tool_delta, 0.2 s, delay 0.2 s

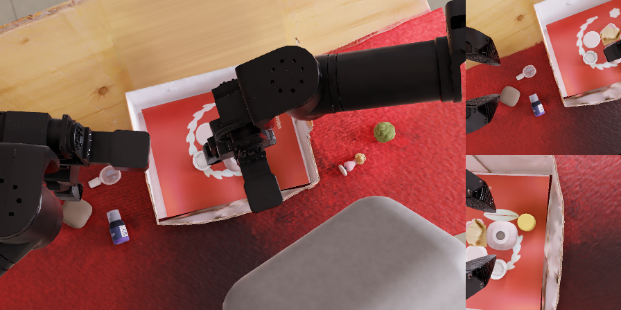R 11 1096 214, 0 100 -1, -95 0 -31, 61. L -232 977 161, -1 100 -1, -6 -1 -100, 42. Camera 1158, 0 98 19, 100 0 0

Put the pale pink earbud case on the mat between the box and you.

R500500500500500500501 L500499499500500500500
